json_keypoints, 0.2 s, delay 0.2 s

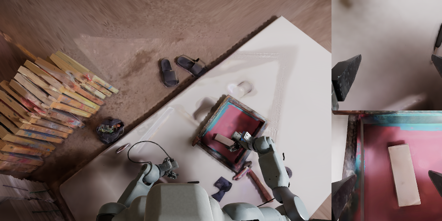R 451 -373 135, 31 40 -86, 82 -58 3, 92. L 283 -25 137, 24 -47 -85, -91 -42 -2, 88. Camera 53 22 1569, 39 1 -92, 0 -100 -1
{"right": {"points": [413.6, -420.8, 238.7, 405.3, -340.1, 133.9, 497.0, -405.1, 136.9]}, "left": {"points": [254.4, 31.6, 238.7, 234.2, -47.7, 135.7, 332.2, -2.7, 138.3]}}

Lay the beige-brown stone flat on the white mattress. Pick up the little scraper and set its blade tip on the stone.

{"right": {"points": [451.4, -445.8, 224.2, 431.7, -373.0, 116.8, 524.9, -424.0, 117.7]}, "left": {"points": [239.1, -13.6, 217.7, 207.4, -81.5, 111.0, 305.0, -53.0, 112.3]}}
